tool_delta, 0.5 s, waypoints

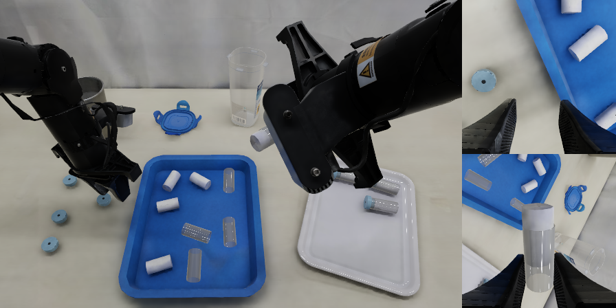R 68 238 269, -35 78 52, -47 -62 63, 22. L -196 426 318, 14 99 -6, 89 -15 -42, 36. Camera 506, 0 73 68, 100 -1 0

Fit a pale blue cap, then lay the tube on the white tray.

R500498496501500501478 L505464508512498495501
